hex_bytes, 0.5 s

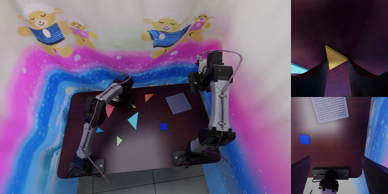R 271 684 464, -5 89 45, 100 0 10, 87. L -126 987 549, 0 100 1, 4 -1 100, 33. Camera 1000, -2 85 53, 100 2 0

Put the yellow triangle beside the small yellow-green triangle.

8008008008008008000007D981B5EB72979B86AAC7
